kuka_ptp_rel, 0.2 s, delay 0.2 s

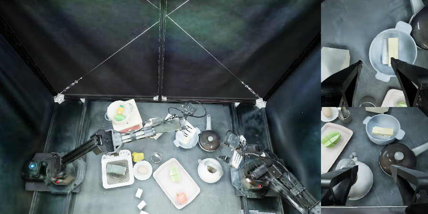R joints -57 -64 72 35 47 -46, 99 -297 137, 26 66 -70, 91 -42 -6, 59. L joints 16 50 -57 15 81 -42, 212 -111 134, 32 -19 -93, -54 -84 -2, 46. Camera -222 1 1247, 44 0 -90, 2 -100 2

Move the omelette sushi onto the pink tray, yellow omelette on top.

L: PTP_REL {A1 -0.15, A2 0.18, A3 2.31, A4 -0.06, A5 -3.21, A6 0.19}
L: GRIP(46.6)
